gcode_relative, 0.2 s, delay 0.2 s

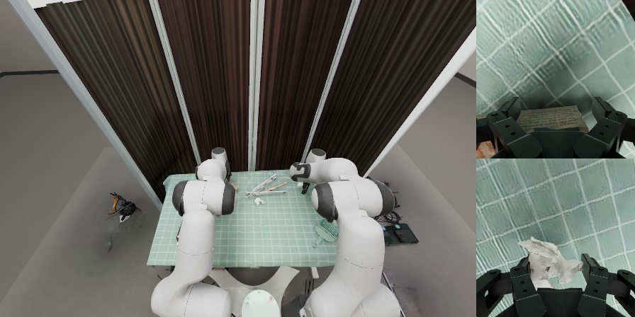R 616 -299 59, 0 0 -100, -94 34 0, 55. L 668 221 28, 0 -1 -100, 79 -61 0, 85. Camera -71 78 1086, 68 3 -73, 2 -100 -3

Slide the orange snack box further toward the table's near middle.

T1 G91 G1 X0.0 Y0.0 Z0.0 A0.0 B0.0 C0.0 S54.6
T2 G91 G1 X-32.8 Y19.0 Z0.4 A-0.2 B0.0 C2.1 S85.0
